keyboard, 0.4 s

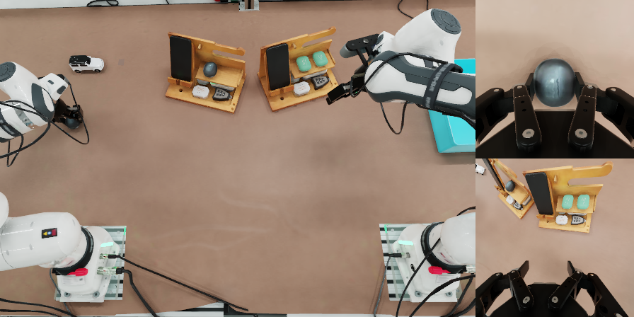R 280 828 467, -32 95 8, 87 26 42, 88. L -640 1029 499, -1 100 7, 99 0 17, 51. Camera 1045, -3 95 32, 100 3 0

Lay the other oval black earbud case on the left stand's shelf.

L> x40
